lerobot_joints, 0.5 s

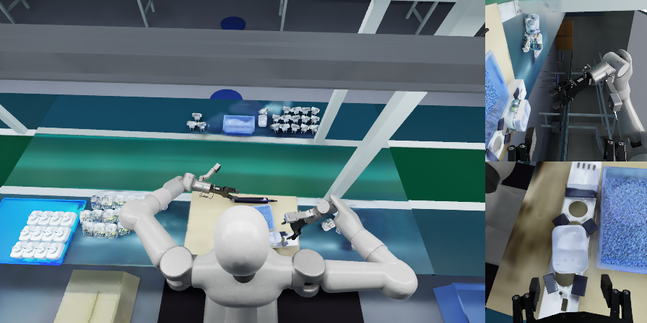R joints 66 89 -86 -116 31 -2 69, 241 -218 168, -19 59 -78, 96 29 -1, 70. L joints -79 42 114 -70 -124 53 -58, 401 45 223, -18 -98 -11, -2 -11 99, 70. Camera -134 7 1383, 54 1 -84, 3 -100 1
{"right_j1.pos": 65.8, "right_j2.pos": 88.7, "right_j3.pos": -86.1, "right_j4.pos": -115.8, "right_j5.pos": 31.3, "right_j6.pos": -1.9, "right_j7.pos": 68.8, "right_grip.pos": 99, "left_j1.pos": -78.9, "left_j2.pos": 41.7, "left_j3.pos": 114.4, "left_j4.pos": -70.1, "left_j5.pos": -123.9, "left_j6.pos": 53.0, "left_j7.pos": -58.1, "left_grip.pos": 99}

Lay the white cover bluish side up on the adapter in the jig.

{"right_j1.pos": 66.4, "right_j2.pos": 89.1, "right_j3.pos": -85.6, "right_j4.pos": -115.8, "right_j5.pos": 31.5, "right_j6.pos": -2.0, "right_j7.pos": 69.4, "right_grip.pos": 100, "left_j1.pos": -78.9, "left_j2.pos": 41.7, "left_j3.pos": 114.4, "left_j4.pos": -70.1, "left_j5.pos": -123.9, "left_j6.pos": 53.0, "left_j7.pos": -58.1, "left_grip.pos": 100}
